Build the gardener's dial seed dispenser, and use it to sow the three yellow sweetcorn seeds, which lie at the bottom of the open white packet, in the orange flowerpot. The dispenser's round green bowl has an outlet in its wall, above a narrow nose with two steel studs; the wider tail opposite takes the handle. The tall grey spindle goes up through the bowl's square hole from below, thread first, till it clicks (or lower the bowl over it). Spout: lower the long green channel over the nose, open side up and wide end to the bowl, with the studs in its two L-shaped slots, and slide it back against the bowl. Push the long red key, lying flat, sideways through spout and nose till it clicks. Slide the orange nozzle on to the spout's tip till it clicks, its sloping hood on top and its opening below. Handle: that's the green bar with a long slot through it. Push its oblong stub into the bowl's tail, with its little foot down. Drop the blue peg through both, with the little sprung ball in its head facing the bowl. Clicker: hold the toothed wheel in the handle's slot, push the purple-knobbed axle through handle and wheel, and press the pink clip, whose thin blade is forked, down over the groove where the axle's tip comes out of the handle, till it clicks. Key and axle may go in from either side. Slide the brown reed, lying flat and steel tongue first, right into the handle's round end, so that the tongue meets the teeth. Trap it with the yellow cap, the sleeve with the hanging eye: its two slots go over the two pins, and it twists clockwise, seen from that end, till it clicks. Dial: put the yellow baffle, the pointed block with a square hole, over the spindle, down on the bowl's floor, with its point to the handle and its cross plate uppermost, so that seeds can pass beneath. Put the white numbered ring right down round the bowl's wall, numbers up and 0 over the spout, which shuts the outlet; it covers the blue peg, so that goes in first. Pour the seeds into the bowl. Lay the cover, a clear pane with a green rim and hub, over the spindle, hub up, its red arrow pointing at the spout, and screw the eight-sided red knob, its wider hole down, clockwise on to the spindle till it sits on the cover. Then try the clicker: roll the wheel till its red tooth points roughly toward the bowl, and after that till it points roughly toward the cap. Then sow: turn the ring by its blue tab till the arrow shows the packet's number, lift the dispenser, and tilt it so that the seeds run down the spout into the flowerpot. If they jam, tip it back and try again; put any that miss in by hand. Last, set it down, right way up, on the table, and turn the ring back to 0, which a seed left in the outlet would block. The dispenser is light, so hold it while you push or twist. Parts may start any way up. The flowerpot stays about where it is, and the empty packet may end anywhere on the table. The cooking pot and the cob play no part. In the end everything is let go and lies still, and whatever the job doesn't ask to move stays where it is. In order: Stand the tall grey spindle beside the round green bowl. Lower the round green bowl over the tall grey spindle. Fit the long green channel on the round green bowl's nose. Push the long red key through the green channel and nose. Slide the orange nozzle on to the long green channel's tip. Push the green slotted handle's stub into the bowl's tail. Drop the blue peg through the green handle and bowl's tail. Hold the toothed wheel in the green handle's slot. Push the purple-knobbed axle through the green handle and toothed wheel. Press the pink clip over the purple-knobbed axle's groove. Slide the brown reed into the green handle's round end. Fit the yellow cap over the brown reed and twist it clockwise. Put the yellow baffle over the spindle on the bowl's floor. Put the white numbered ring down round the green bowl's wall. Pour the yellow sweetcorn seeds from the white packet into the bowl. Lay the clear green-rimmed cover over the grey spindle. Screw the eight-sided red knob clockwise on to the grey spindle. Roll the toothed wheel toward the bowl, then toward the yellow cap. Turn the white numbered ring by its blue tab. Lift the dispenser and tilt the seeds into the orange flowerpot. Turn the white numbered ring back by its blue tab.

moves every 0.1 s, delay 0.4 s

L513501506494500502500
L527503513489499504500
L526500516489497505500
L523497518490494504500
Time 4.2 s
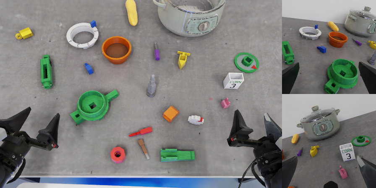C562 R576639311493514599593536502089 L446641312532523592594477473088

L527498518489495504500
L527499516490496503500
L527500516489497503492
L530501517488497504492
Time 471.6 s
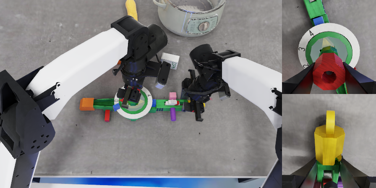C562 R539675331475597499500499400030 L501656329499600500474500403040

L500504500501561501490
L500504501501561501490
L500505501500561501490
L500505501500560501490
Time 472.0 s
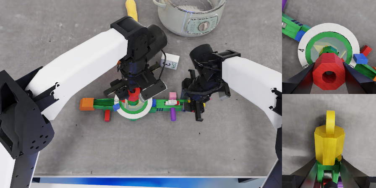C562 R539675331475597499500499400030 L500656329500600500411500454040

L500505501500560501490
L500505501500539501490
L501505501500518501490
L501505501500505501490
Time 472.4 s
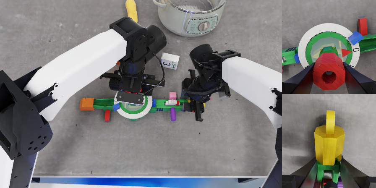C562 R539675331475597499500499400030 L499656330501600501403500526040

L501505501
L501505501
L501505501
L501505501
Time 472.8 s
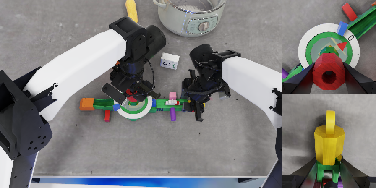C562 R539675331475597499500499400030 L499656330501600500422500563040

L500505501
L500505500
L500504500
L500504501
L500504500
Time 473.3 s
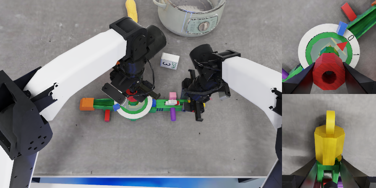C562 R539675331475597499500499400030 L499656330500600500423500563040

L500504500
L500503501
L500501501
L500501500500500500515
L500501500500500500516
L500501500500500500514
L499498499
L499497499
L499497499
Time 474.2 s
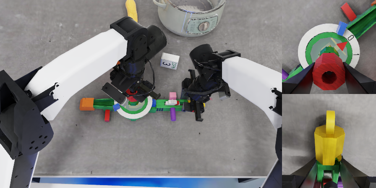C562 R539675331475597499500499400030 L499656331500600500423500563046

L499497499
L499494500
L500491500500499500500
L499493500499476500500
L498496499499454499500
L498498498499440499500
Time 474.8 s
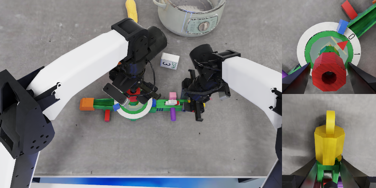C562 R539675331475597499500499400030 L500657331500600500423500564054

L499498498499436499500
L499497499500435499500
L499497499500435499500
L500498498500435499500
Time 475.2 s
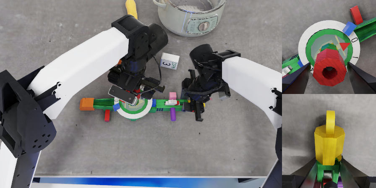C562 R539675331475597499500499400030 L500655331500600501406500535054

L501498498499436498500
L502497498499436498500
L502497498499435498500
L502497498500435498500
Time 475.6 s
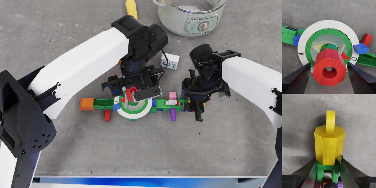C562 R539675331475597499500499400030 L500655330498600501409499459054

L502498498500435498500
L502497499500435497500
L502497499500435497500
L502497500500436497500
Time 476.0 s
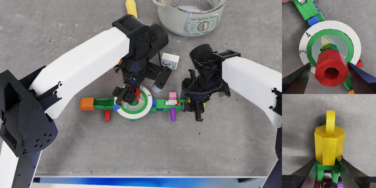C562 R539675331475597499500499400030 L501655330497600501464500407054

L502497500500435497500
L502497500500435498500
L502497500500435498500
L502497500501435498500
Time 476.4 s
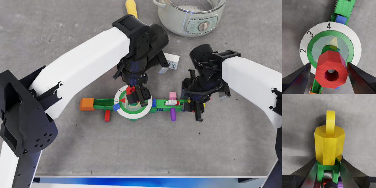C562 R539675331475597499500499400030 L502655330497600500532501405054

L502497501501435498500
L501497501501435498500
L501497501501435498500
L501497501501435498500
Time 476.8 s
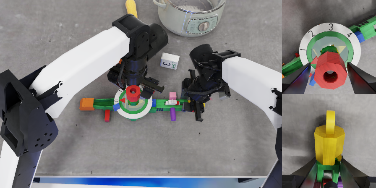C562 R539675331475597499500499400030 L502655331497600499589502455054

L500496501501435498500
L500496501501435498500
L500496501501435499500
L500497502501435499500
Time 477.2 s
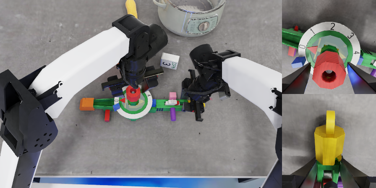C562 R539675331475597499500499400030 L502656332498600498591502541054

L500497501501435499500
L499497501501458499500
L499497500500480500500
L499497500500494500460
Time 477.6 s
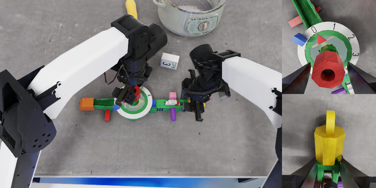C562 R539675331475597499500499400030 L501655332500600499536501593054

L499497500500497500460
L499497500500499500460
L499497500500499500461
L499498500501499500461
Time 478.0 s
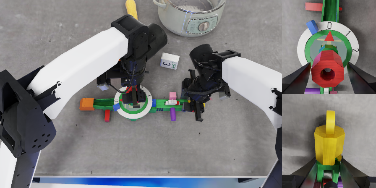C562 R539675331475597499500499400030 L501655332500600499492501600054

L499497500501499500461
L499497500
L499497500
L499498500
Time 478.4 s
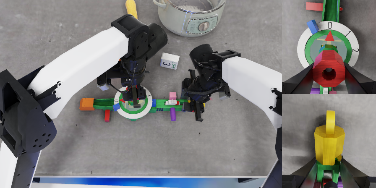C562 R539675331475597499500499400030 L501655332500600499491501600040

L499498500
L499497500
L499497500
L499498500
L499498500
L499498500
L499497500
L499497500
L499498500
L499498500
L499498500500520500490
L499498500500541500490
L499499500500555500490
L499499500501559500490
L499499501501560500490
L499499501501560501490
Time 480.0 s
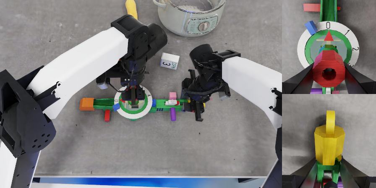C562 R539675331475597499500499400030 L501655332500600499504501600040

L499500502501559501490
L499500502501559501490
L500500502501560501490
L500500502501560500490
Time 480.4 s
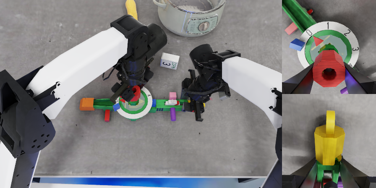C562 R539675331475597499500499400030 L502655332500600499568501573040

L500500503501560500490
L500501502501560500490
L500501502501560501490
L500501502501560500490
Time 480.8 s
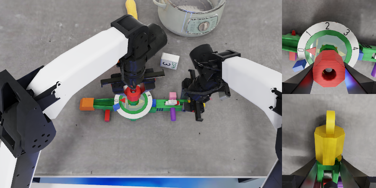C562 R539675331475597499500499400030 L502655331499600498600501509040

L501502502501560500490
L501502502501560500490
L502502501500560500490
L502502501500560500490
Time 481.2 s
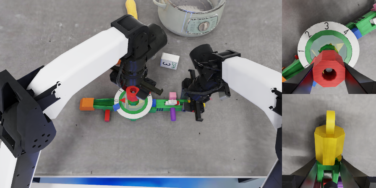C562 R539675331475597499500499400030 L502655330499600499580500440040

L502503501500560500490
L502503500500560500490
L502503500500560500490
L502503500500560500490
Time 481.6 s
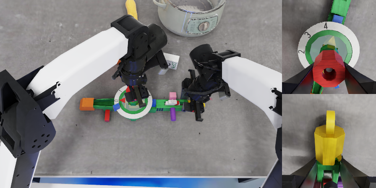C562 R539675331475597499500499400030 L501655329498600500519500402040

L502504500500560500490
L501504500499561501490
L501504500499561501490
L501504499499560501490
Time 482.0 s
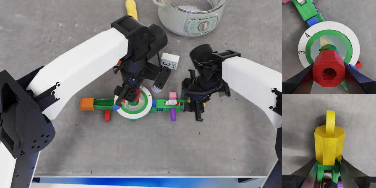C562 R539675331475597499500499400030 L500655329498600501449500414040

L501504500499560500490
L501505499499560501490
L500505500499560501490
L500505500499560501490
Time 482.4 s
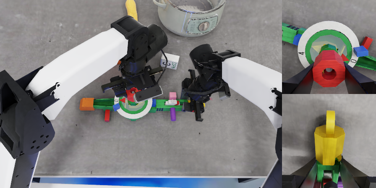C562 R539675331475597499500499400030 L500655330499600502404500471040

L500505499499539500490
L500505499499517500490
L500505500499504500490
L500505500
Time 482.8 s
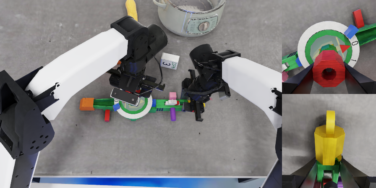C562 R539675331475597499500499400030 L500655331500600501410499543040

L500505500
L500505500
L500505500
L500505500
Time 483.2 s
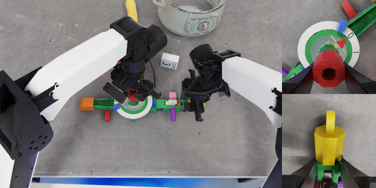C562 R539675331475597499500499400030 L500655331500600502422499563040

L500505500
L500505500
L500505499
L499505499
L499505499
L500505499
L500505500
L500503500
L500501500500500500490
L500501500500500500516
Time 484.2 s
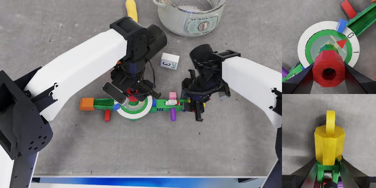C562 R539675331475597499500499400030 L500655331501600502423499563039

L500501500500500500516
L500501500500500500514
hold
L500498500
L499497500
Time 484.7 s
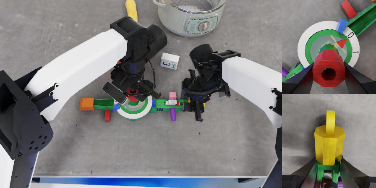C562 R539675331475597499500499400030 L500656331501600502423499563046

L499497499
L499495499499500500500
L498493498
L498493498498477500500
L499495498499454499500
L499496498499440499500
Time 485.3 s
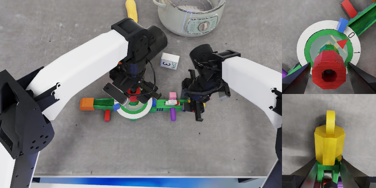C562 R539675331475597499500499400030 L500657331500600501423499563054

L499497498499437499500
L499497498499436499500
L500497499500435499500
L500496499500435498500
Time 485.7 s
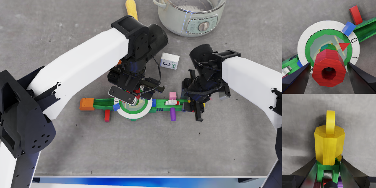C562 R539675331475597499500499400030 L500656331500600501406499535054

L501496499500435498500
L501496498500435498500
L501496498500435498500
L501496499500436498500
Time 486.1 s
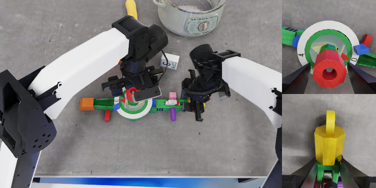C562 R539675331475597499500499400030 L500656330498600501409499459054

L502496499500436498500
L502496499500435498500
L502496500500435498500
L502496500500435498500
